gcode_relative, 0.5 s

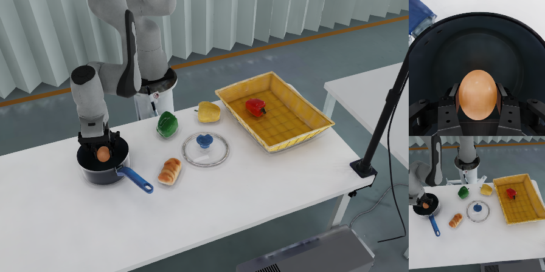R 466 -336 75, -1 0 -100, -30 -96 0, 41. Camera 1455 -422 1050, -65 31 -69, 43 90 0

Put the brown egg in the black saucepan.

G91 G1 X-0.4 Y0.4 Z-36.5 A0.1 B0.2 C0.0 S57.8
